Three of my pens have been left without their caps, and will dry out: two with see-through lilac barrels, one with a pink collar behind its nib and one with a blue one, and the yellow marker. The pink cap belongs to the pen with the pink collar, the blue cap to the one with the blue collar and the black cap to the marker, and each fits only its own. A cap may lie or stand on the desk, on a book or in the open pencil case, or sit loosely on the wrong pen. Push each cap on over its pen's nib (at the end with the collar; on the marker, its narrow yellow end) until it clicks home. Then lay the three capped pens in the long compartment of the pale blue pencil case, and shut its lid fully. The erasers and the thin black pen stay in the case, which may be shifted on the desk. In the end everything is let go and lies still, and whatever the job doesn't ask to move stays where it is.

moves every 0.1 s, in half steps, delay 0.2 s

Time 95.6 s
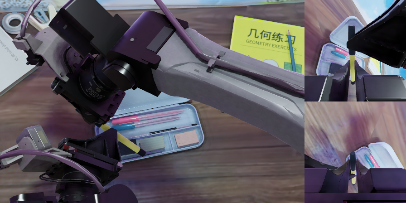C566 R478652307452587504538516591013 L487654302504529596555419522008

R503506508497504490490 L495500508506490506493
R499506510497504492490 L497502508508490507493
R495506514497506492490 L502508504505492508493
R493504516496508494490 L506512502503494512493
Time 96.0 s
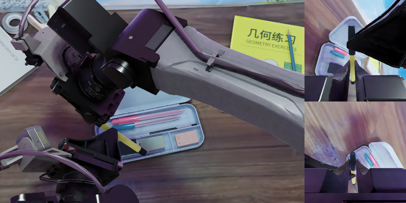C566 R478651307453588503536516592013 L487653302502528596553418522008

R489500517498510496490 L512512499503496510493
R487496519498510498490 L516514495501498510493
R487496517498510498490 L516514495499502512493
R489496517500510500490 L518514495497504510493
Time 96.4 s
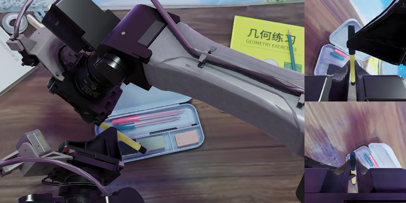C566 R477651308455589502536516592013 L487653302497525597552417522008

R491498515500510500490 L518516493495508512493
R491498515500510500490 L520516493495508512493
R491498515500510500490 L518518493495508512493
R491498515500510500490 L518518493495508512493
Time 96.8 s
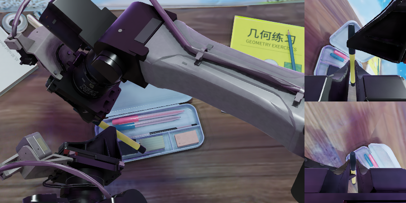C566 R477651308455590502536516592013 L487653302496524597551417522008

R491498513500510500490 L518516493493508512493
R491494511500508502490 L518512493493510510493
R491490509500504504490 L518508493494508506493
R491490507 L516508493494508502493
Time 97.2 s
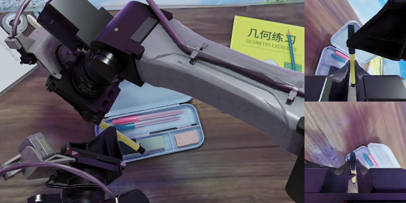C566 R477652308458591502539516591013 L487654303494523597555419522008

R492492505 L515506493494506500493
R490492505502500506490 L512506495494506498493
R490492503502500506490 L512506495494506496493
R492492503 L512506495494506496493
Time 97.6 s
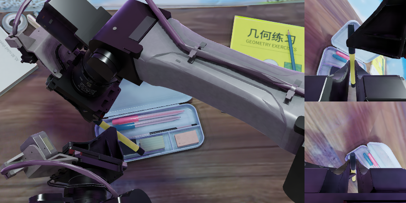C566 R478652309459591502540516590013 L487654303494523597557421522008

R492492503 L512506495494506496493
R492492501 L512506495494504496493
R492492501 L510504497496504496493
R492492501 L510504497496504496493
